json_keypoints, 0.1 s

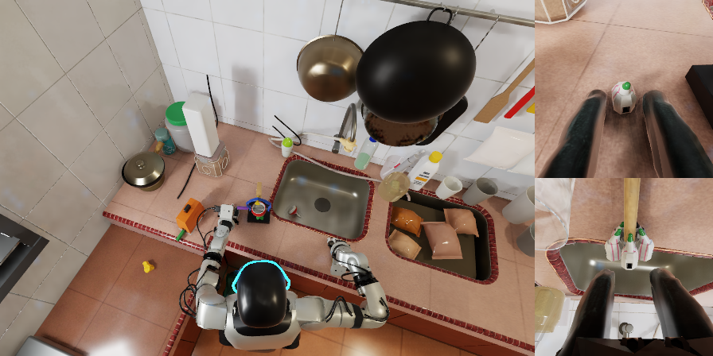R 261 -289 83, 56 -9 -83, 14 99 -1, 27. L 450 127 16, 91 -16 -38, -17 -98 0, 28. Camera -105 -2 1131, 54 -2 -84, -1 -100 2
{"right": {"points": [194.3, -279.2, 181.7, 257.9, -312.8, 82.8, 264.4, -266.0, 82.3]}, "left": {"points": [340.6, 146.6, 61.1, 445.9, 103.5, 15.9, 454.3, 150.9, 15.9]}}

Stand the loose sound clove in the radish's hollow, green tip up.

{"right": {"points": [194.4, -279.0, 181.7, 257.8, -312.1, 82.6, 264.2, -266.4, 82.2]}, "left": {"points": [342.4, 146.5, 63.6, 447.8, 103.6, 18.8, 456.3, 150.7, 19.1]}}
